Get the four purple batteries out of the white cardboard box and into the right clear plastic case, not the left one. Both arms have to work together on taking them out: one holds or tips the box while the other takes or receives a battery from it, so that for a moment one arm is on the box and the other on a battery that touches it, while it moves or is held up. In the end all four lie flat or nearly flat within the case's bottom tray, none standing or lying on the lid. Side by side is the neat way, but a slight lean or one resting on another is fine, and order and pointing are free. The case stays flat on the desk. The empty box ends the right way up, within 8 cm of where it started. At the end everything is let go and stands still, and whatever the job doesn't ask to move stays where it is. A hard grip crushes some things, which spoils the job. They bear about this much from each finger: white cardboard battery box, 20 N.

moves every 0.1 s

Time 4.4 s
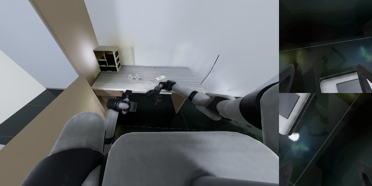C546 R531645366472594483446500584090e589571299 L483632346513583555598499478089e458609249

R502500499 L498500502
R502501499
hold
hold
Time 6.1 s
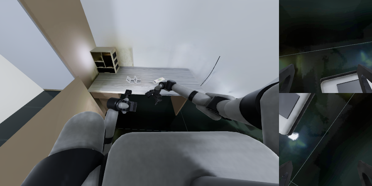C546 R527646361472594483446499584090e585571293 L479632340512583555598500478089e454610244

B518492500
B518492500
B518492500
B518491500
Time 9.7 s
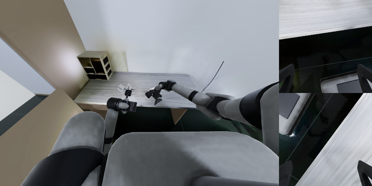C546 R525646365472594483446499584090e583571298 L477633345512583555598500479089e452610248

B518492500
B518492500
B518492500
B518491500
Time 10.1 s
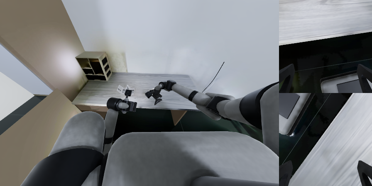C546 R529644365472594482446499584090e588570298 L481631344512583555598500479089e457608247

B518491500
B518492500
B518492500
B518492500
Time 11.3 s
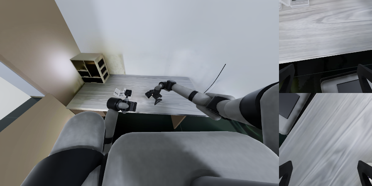C546 R528644360472594482446499584090e587569293 L480630340512583555598500479089e456608243

B518492500
B518491500
B518491500
B518491500
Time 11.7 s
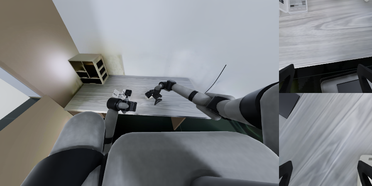C546 R530644365472594483446499584090e588569297 L482630344512583555598500478089e457608248

B518492500
B518492500
B517492500
B517492500
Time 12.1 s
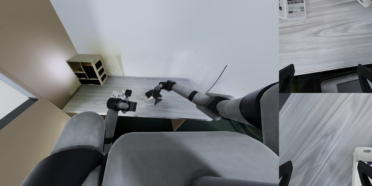C546 R530645361472594482446499584090e588570294 L481631340512583555598500479089e457609243

B517492500
B518492500
B518492500
B518492500
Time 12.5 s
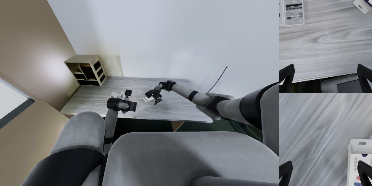C546 R527645363472594482446499584090e586570297 L479631343512583555598500479089e455609246

B518492500
B518492500
B518492500
B518492500
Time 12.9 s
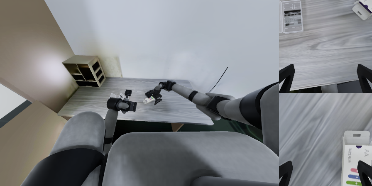C546 R528644361472594482446499584090e586569294 L480630340512583555598500479089e455608244

B518492500
B518492500
B517492500
B517492500
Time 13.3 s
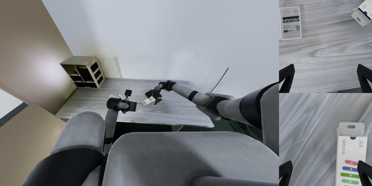C546 R525645363472594482446499584090e583570296 L477632342512583555598500479089e453609245

B517492500
B518492500
B518492500
B518491500
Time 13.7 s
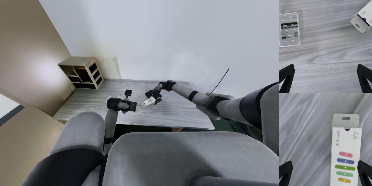C547 R529648360472594482446499584090e588573293 L481635339512583555598500479089e457612243

B518491500
B518491500
B518492500
B518492500
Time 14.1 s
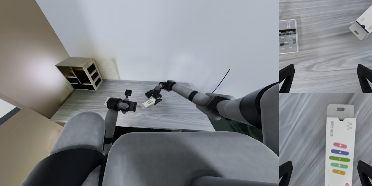C546 R529643361472594483446499584090e587568294 L481629341512583555598500479089e456607244

B518492500
B518492500
B518492500
B517492500
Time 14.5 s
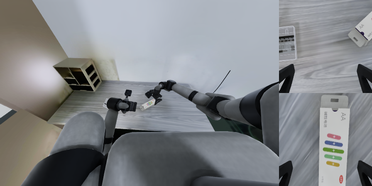C546 R527644362472594483447499585090e584569294 L478631342513583555598500478089e453608245

B517492500
B517492500
B518492500
B518492500
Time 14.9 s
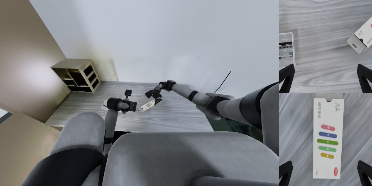C547 R529647361472594483447499585090e587572294 L481633341513583555597500478089e455611245

B514494500
B509496500
B504498500
hold
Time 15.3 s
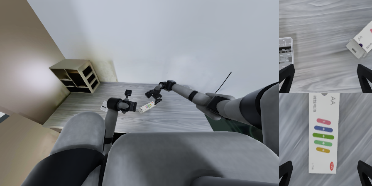C545 R528644365472594482446500584090e586569299 L479630345512583555598500479089e455608248

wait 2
R500502500
R500504499
R499510498499501501495
R498514497499501502495
R497520496499502503494
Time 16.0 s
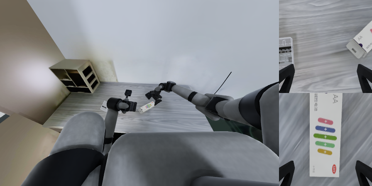C545 R528646365471594481446500584084e585570299 L479630345512583555598500479089e455608248

R497522496498502503494
R498520498499502502494
R496518499500501502494
R496513500501500502494
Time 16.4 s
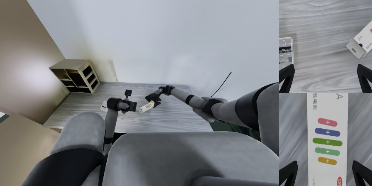C545 R527655363468593480448501585074e582573298 L479630345512583555598500479089e455608248

R498509500500500501495
R498504501500500501494
R498501501501501501494
R499500498500504502494 L502502501498500500495
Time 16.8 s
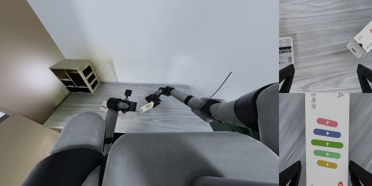C545 R527656363467592480449500586065e581574298 L479630345512583555598500479088e455608249

R499501495498507504494 L505505502497500500495
R502502491497511506494 L509509504495500501494
R503503486496514508500 L514513505493500501494e516502516
R504503485496516509500 L515515507492499502494e520494517
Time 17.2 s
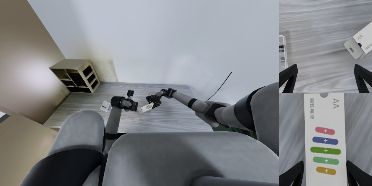C545 R526656360455588482462499592058e586576293 L483636347511587548598499479079e460608253

R506504485496517509500 L516515509492499502494
R505501483497517510500 L518513508491500502494
R504499485498517510500e514496477 L517510509491500502494e519483520
R505500484497517510500 L518510508491500502494
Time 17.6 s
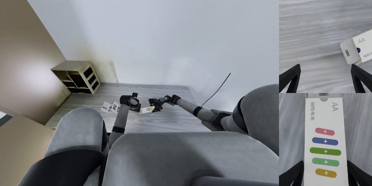C546 R527663349439579491485499599058e592583280 L489649345508593537598500480071e466610255

R504498484498517510500 L518509509492500501494
R503500490499510506500 L512505505495500500494
R503502488499510505500 L508504504496500501494
R503498491500512506500 L509506506495500502494
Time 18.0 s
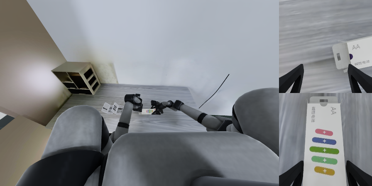C546 R528668352432573500498499600058e597589280 L494659352507595530598498480063e472613266

R504501489499510506500 L509508504495500502494
R505504490499508504500 L507506503495500501494
R503500495501508504500 L504506501495500501494
R501498495501507504500 L502505501496500501494
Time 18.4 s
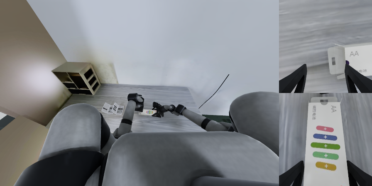C545 R526662344427567509512500599058e596584270 L493657349506597522598498481053e472603267

R501499494500506504500 L501503502497500501494
R501499495501505503500 L499505501495500502494
R500499497501504503500 L498506501494500502494
R501499497500503502500 L498502501496500502494
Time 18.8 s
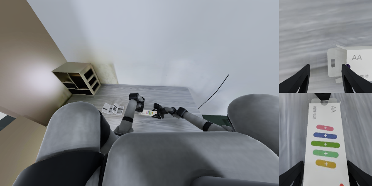C545 R526663343425565513517500599058e597585267 L494661349505599516598499480045e472602270

R501499499500502501495 L499499502498499501494
R501499500501501500495 L499499500497499501494
L498499499497500501494
R500498501 L498496501499500501494
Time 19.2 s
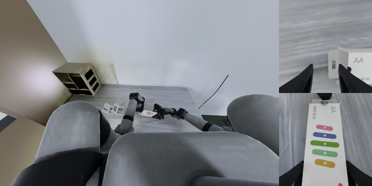C545 R526664342424564514518501598055e597585266 L494663349504599513598499481036e473601272

R500498502 L498496501500500501494
L499498500500500500494
L499499500500500500494
L499499500500500500494
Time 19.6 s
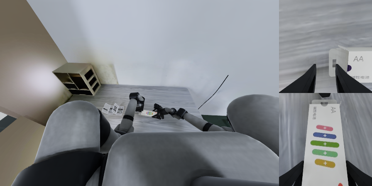C545 R527666342425564515519500598055e597588265 L494665349504599513598499480027e474604273

L500499500500500500494
L500499500500500500495
hold
hold
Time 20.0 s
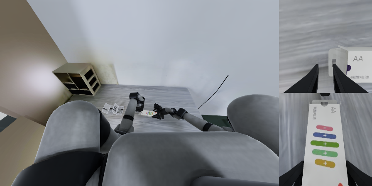C545 R527666342424564515519500598055e597588266 L494664349504599513598499480020e474604273

hold
R500497500499500498495 L500501499
R500493500499500495495 L500503497
R499487501498500489495 L500506497
R498482501497499485507 L500509495
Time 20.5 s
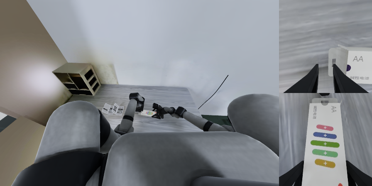C545 R526665342431571514520501598054e598586267 L494665349504599513598499481020e474604272

R498479503497499484500 L501508496e506502495
R498480504498500483500 L501506496e508501495
R497484504499500487500 L505501497
R497488504499499492500 L508498500
